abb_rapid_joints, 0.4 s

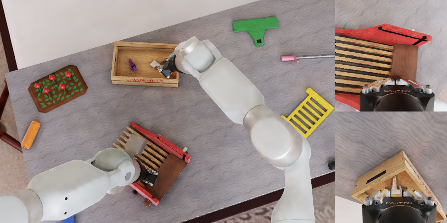R joints 27 75 -94 35 -83 32 24, 775 -113 106, 41 31 -86, -60 80 0, 22. L joints -59 -73 112 -102 -139 26 -6, 423 -12 121, 3 -35 -94, -66 -71 24, 0. Camera 164 15 1458, 32 -8 -95, -25 -97 0
T_ROB_R: MoveAbsJ [26.7,75.0,-94.4,35.3,-83.5,32.2,23.9], vmax, fine, tool0;
T_ROB_R: g_MoveTo 21.5;
T_ROB_L: MoveAbsJ [-59.1,-73.0,112.2,-101.9,-138.7,25.7,-6.3], vmax, fine, tool0;
T_ROB_L: g_MoveTo 0.0;

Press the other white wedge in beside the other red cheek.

T_ROB_R: MoveAbsJ [26.4,75.4,-94.5,34.8,-83.5,32.2,23.7], vmax, fine, tool0;
T_ROB_R: g_MoveTo 0.0;
T_ROB_L: MoveAbsJ [-58.5,-73.3,112.4,-101.9,-138.8,25.7,-6.4], vmax, fine, tool0;
